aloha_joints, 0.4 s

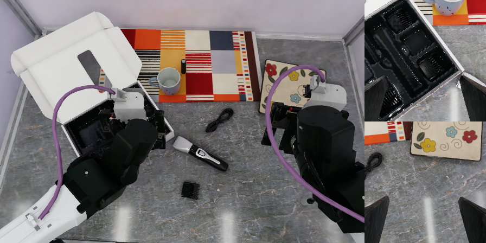R joints 24 69 63 -35 27 18, 325 -229 223, 80 -13 -59, -12 -99 5, 86. L joints -41 79 57 -18 -35 -27, 333 125 168, 85 2 -53, 3 -100 1, 86. Camera 129 8 757, 35 2 -94, 4 -100 0
[-0.723, 1.377, 0.993, -0.314, -0.614, -0.468, 1.00, 0.422, 1.212, 1.104, -0.615, 0.474, 0.315, 1.00]

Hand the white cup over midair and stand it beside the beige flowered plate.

[-0.774, 1.740, 1.173, -0.090, -0.960, -0.585, 1.00, 0.422, 1.212, 1.104, -0.615, 0.474, 0.315, 1.00]
